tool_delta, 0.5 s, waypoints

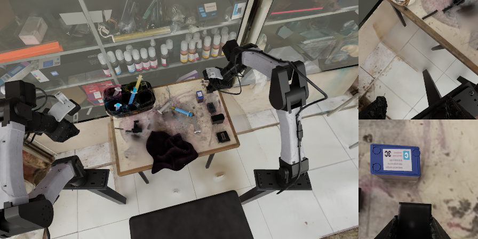R 144 787 596, -55 83 -7, -23 -6 97, 25. L -380 640 314, 22 93 30, 81 0 -59, 52. Camera 837, -1 88 48, 100 1 0

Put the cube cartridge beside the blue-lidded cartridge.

R490483521506504503493 L500499500500499501501
